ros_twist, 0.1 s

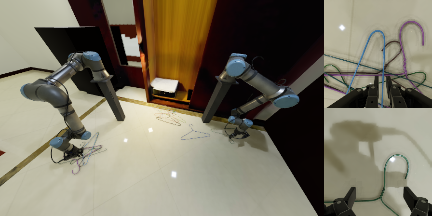R -281 -877 27, 1 1 -100, -40 91 0, 87. L -559 846 77, 1 0 -100, -61 79 -1, 17. Camera -891 -8 1075, 73 2 -68, 3 -100 0

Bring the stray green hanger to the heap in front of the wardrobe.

right_twist: {linear: {x: 0.000, y: 0.000, z: 0.000}, angular: {x: 0.00, y: 0.00, z: 0.00}}
right_gripper: {position: 0.084}
left_twist: {linear: {x: 0.000, y: 0.000, z: 0.000}, angular: {x: 0.00, y: 0.00, z: 0.00}}
left_gripper: {position: 0.017}
